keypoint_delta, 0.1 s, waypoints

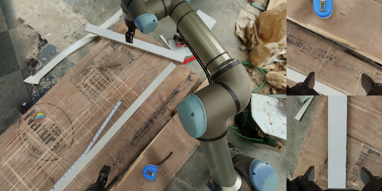R -51 756 467, 0 100 -1, -34 -1 -94, 87. L -161 670 -243, 0 100 0, -29 0 -96, 87. Camera 842, 0 99 17, 100 0 0

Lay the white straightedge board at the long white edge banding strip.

R498557499501499504498500496 L499500500499500496502500504
